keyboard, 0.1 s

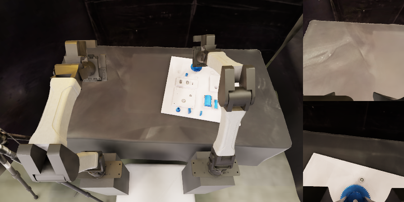R 240 768 678, -4 72 70, 100 -1 6, 30. L -241 609 476, -1 69 72, 100 0 2, 73. Camera 821, -1 86 51, 100 1 0

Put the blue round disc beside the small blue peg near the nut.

R> x30
